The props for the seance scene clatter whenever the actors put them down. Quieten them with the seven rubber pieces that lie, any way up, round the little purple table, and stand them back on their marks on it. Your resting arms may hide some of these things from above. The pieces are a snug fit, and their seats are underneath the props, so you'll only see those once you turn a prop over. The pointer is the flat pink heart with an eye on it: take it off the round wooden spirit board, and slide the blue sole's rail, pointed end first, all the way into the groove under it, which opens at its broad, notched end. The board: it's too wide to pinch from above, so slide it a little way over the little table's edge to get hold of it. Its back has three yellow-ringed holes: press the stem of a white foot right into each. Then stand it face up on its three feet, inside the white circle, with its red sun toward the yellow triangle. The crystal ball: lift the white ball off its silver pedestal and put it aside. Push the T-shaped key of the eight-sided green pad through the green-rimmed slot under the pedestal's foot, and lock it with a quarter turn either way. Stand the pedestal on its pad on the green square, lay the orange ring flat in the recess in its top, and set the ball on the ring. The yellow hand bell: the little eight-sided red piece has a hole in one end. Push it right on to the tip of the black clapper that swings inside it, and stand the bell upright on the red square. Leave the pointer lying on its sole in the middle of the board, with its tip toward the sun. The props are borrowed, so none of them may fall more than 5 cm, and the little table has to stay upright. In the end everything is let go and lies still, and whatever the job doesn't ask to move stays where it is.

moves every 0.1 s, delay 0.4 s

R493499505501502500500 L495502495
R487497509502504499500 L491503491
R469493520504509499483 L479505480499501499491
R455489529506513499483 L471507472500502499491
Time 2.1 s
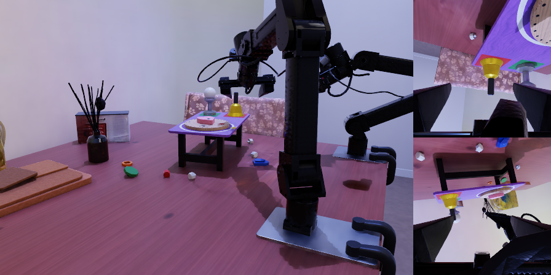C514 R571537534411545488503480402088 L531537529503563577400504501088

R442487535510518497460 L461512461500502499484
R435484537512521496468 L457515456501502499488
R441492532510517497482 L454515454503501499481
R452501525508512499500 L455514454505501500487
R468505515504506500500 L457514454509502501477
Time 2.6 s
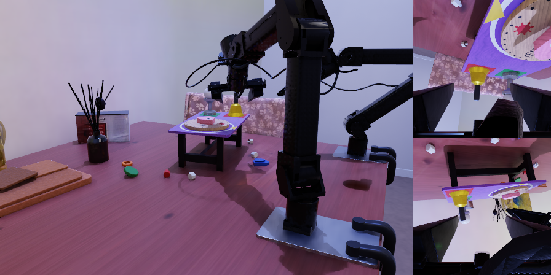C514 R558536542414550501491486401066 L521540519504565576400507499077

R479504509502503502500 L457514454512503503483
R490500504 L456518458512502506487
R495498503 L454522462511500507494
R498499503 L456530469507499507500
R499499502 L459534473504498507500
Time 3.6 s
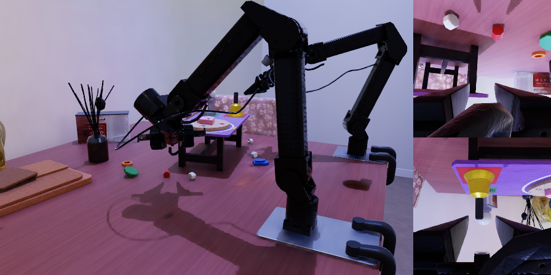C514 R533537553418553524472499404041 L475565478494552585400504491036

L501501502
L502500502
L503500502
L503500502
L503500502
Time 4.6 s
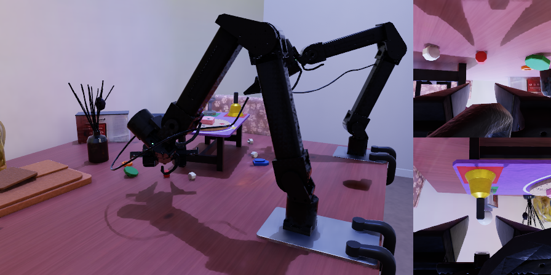C514 R533537553418553524471499404041 L471574477492550586400500490036

R490505502 L500510504
R486507503 L499518507
R485507504 L497523508
R484507504 L497522507
R484507504 L496517505
R489505502 L496510503
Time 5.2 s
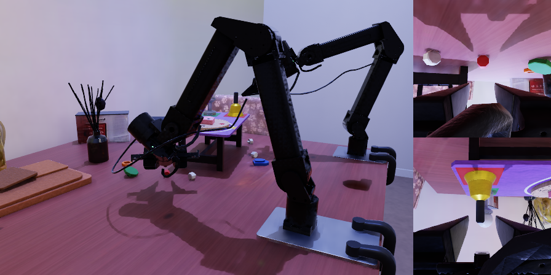C514 R531539554419553524471499404041 L471577478493550586400500492036

R493503500 L497507502
R496500499500499500460 L498503501499499500464
R498500499500499500460 L498502500499499500464
R499500498499499500475 L498501499499499500479
R499501498499499500486 L498501499499499500483
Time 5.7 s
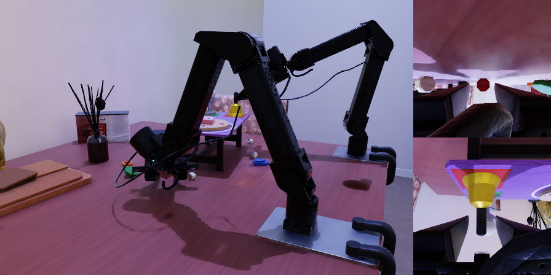C514 R525543557419553525470500405041 L471585481493550586400500492036

R500501498499499500486 L498501499499499500483
R500501498499499500486 L498501499499499500483
R502494497 L498494496
R505487497 L499487494
R507473493498499500490 L502473492499499503490
R507463490496498500490 L505463491498499506490
R498460474481493499490 L521458501496495521490
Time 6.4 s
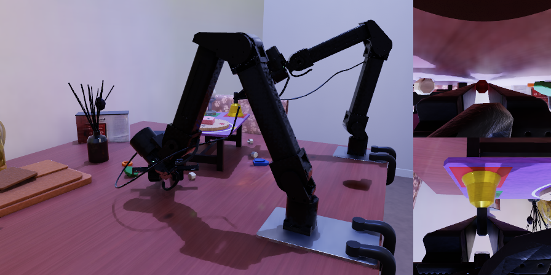C514 R524543557419553525470500405015 L471585481493550586400500492017

R489463459467488497490 L535459510493491533490
R483469446456485492490 L540452514500487541490
R482474442452485488490 L536446508508482544490
R481474440454486485490 L536446505513482543490
R480471441458487483490 L536446504514484541490
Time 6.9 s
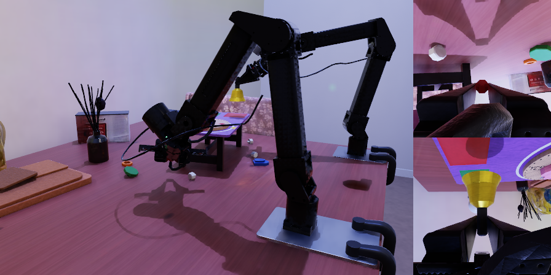C514 R524527550417555512477486404015 L477571480481552583402482489017

R484475448466489484490 L536440502514484538490
R489481457472491485490 L537433501515483536490
R494489471481494488490 L538432502512482529490
R497494480487495491490 L538436502510481522490
R500498490494498495490 L529448507506484513490
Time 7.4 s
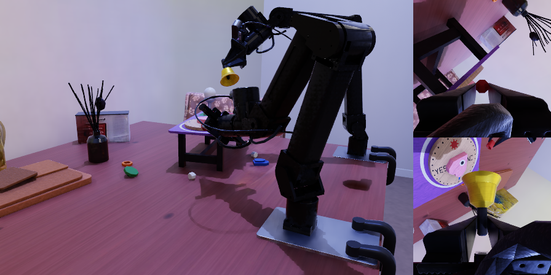C514 R512511524431556454489429430015 L500550485440516579439428468017

R502500495497499497490 L521460511503487507490
R502500498 L508475511501491502490
R501500498 L499485509500495500490
L496493504
L498498501
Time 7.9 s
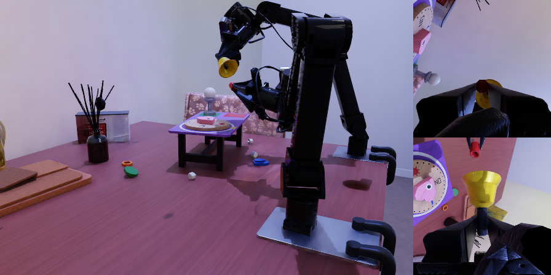C514 R508506514442552437483417447015 L518523491425480563479417449017

L499499499
L498498499
L498498498
L499498498
L499498499
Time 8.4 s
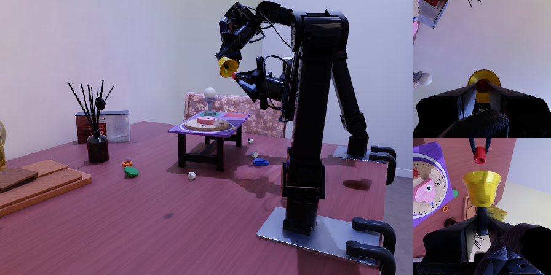C514 R509506513443552436483417447015 L519518494422480559483416449017

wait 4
L498497503501501501490
L497496507
L496494512501502502490
L495493515501502502490
L496497515
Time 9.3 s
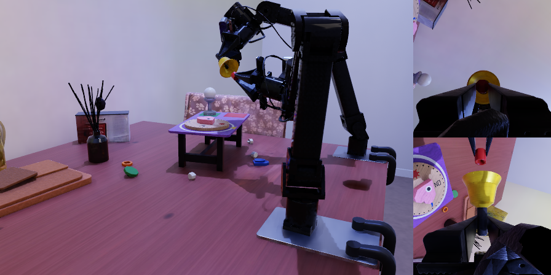C514 R509506513443552436482417448015 L519518494421479558483416448017

L498500514500502502490
L499501510
L499499506
L500498504
L500499505
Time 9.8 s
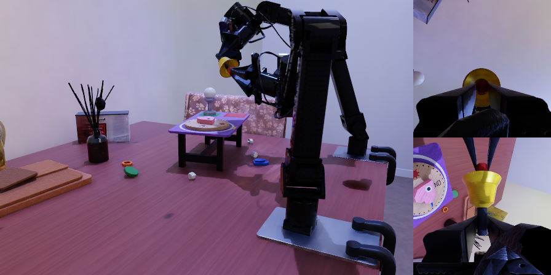C514 R509506513443552436482417448015 L516515499422476559484417446017

L500500505
L499501505
L499501505
L499501505
L499500506
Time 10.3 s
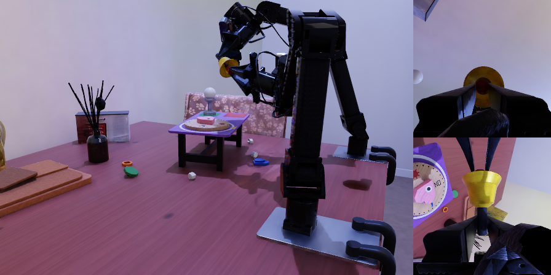C514 R509506513443552436482417448015 L515514501423475559485418445017

L499500507
L500499507
L500499508
L500499508
L499499509
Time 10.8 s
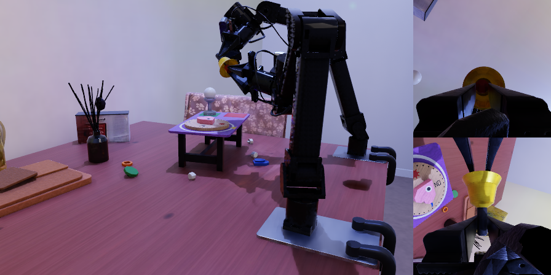C514 R509506513443552436482417448015 L514513503423475559485418445017

L499498509
L499497510
L500499507
R502501497 L502499506
R503500496 L502499505
